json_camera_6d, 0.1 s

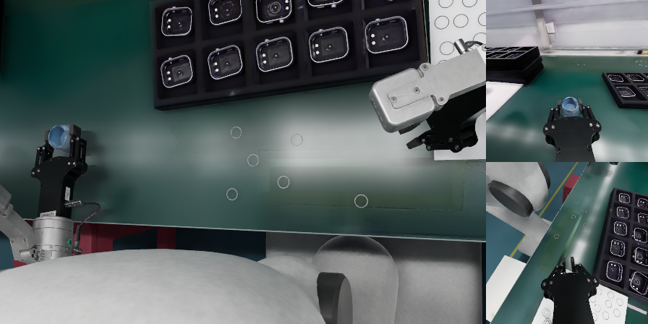R 200 -34 601, -30 37 88, -41 -88 23, 13. L -287 -38 819, -4 -92 38, 91 -19 -37, 42. Camera 702, -39 -5 -92
{"right": {"position": [0.200, -0.034, 0.601], "rotation": [-0.859, 0.294, -0.420, -0.414, -0.881, 0.231], "gripper": 0.013}, "left": {"position": [-0.287, -0.038, 0.819], "rotation": [-0.415, -0.332, -0.847, 0.909, -0.193, -0.370], "gripper": 0.042}}

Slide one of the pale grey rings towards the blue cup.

{"right": {"position": [0.204, -0.038, 0.598], "rotation": [-0.861, 0.302, -0.410, -0.417, -0.880, 0.227], "gripper": 0.012}, "left": {"position": [-0.267, -0.015, 0.810], "rotation": [-0.398, -0.351, -0.847, 0.917, -0.141, -0.373], "gripper": 0.000}}
